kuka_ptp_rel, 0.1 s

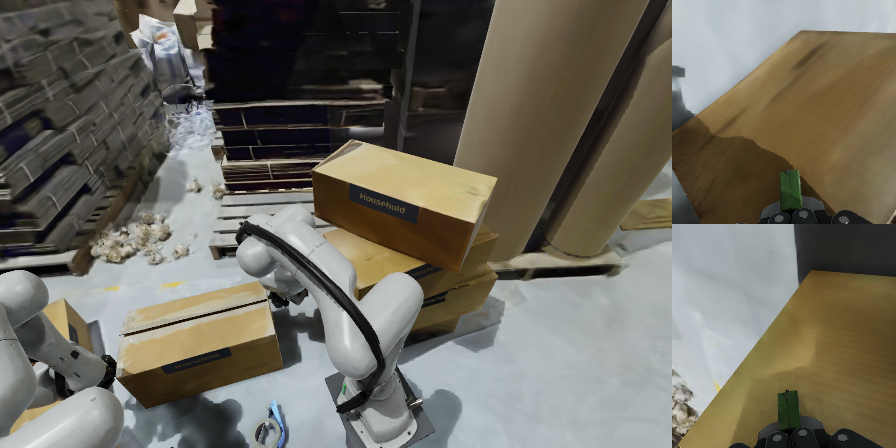R joints 26 72 -12 -93 143 154 -21, 605 -161 222, 50 32 -80, -86 13 -49, 1. L joints 21 65 -1 -106 -110 148 68, 515 429 221, 47 -37 -80, 73 -35 59, 0. Camera -319 -70 1403, 69 -31 -65, -41 -91 -1

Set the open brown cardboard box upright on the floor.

R: PTP_REL {A1 0.02, A2 0.37, A3 0.00, A4 0.39, A5 0.10, A6 0.00, A7 -0.01}
R: GRIP(0.0)
L: PTP_REL {A1 -0.02, A2 0.28, A3 0.03, A4 0.28, A5 -0.01, A6 -0.01, A7 0.02}
